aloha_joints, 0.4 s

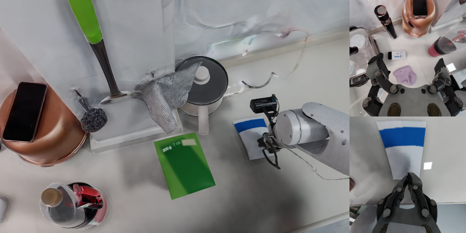R joints -17 -22 5 -100 0 38 59, 402 -349 53, 14 0 -99, -10 -100 -1, 0. L joints 101 -53 -144 -121 12 -31 -81, 355 446 303, 74 -30 -60, -38 -93 -1, 121. Camera 234 -10 866, 38 -11 -92, -28 -96 0
[1.766, -0.921, -2.513, -2.105, 0.206, -0.545, -1.410, 1.00, -0.304, -0.382, 0.086, -1.740, 0.003, 0.667, 1.036, 0.00]

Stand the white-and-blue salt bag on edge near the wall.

[1.766, -0.921, -2.513, -2.105, 0.206, -0.545, -1.410, 1.00, -0.274, -0.425, 0.080, -1.686, -0.007, 0.661, 1.108, 0.26]
